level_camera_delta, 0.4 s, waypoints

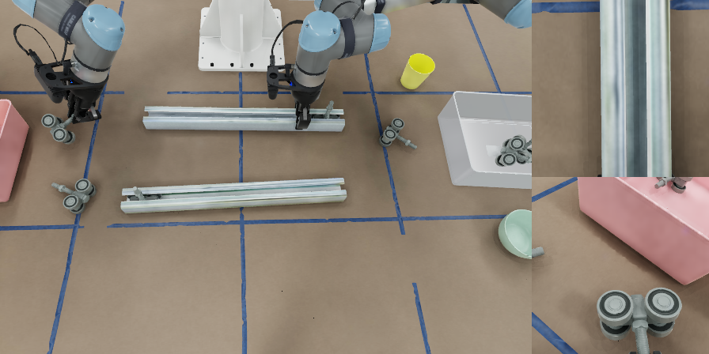R -446 748 506, -53 84 -14, -59 -25 76, 18. L 134 789 550, 0 100 0, -2 0 100, 54. Camera 814, 5 91 42, 100 -5 0

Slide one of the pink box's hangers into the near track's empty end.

R544473518572467465482 L501501501500501500460
